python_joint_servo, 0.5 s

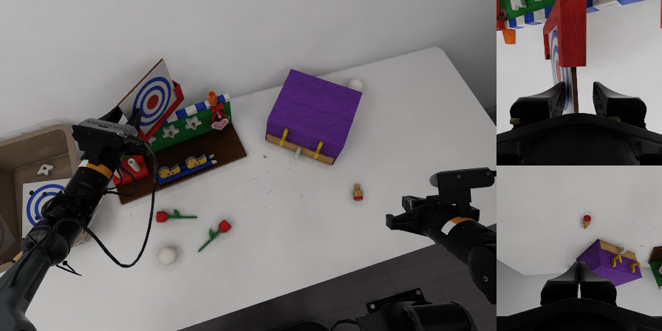R joints -12 42 -30 0 45 -1, 200 -340 197, 57 -13 -81, 20 98 -1, 0. L joints -9 113 -65 33 -37 -25, 526 122 224, 86 -49 -17, 50 87 1, 32. Camera 130 -7 767, 37 -11 -92, -30 -96 0
right.servo_j([-0.217, 0.731, -0.521, 0.006, 0.789, -0.014])
right.gripper.move(0.000)
left.servo_j([-0.150, 1.966, -1.140, 0.581, -0.654, -0.440])
left.gripper.move(0.032)

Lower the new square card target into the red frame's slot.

left.servo_j([-0.119, 2.005, -1.220, 0.631, -0.644, -0.495])
